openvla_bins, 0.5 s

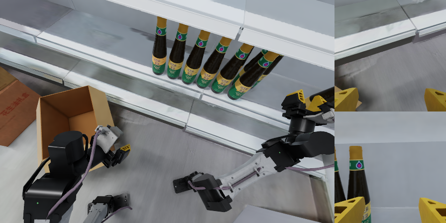R 470 -52 443, 35 -92 15, 94 35 -5, 54. L -176 109 501, 46 -26 85, 77 60 -23, 65. Camera 905, 11 -46 -88

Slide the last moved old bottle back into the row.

175 142 125 130 129 128 148 128 128 128 128 128 128 179
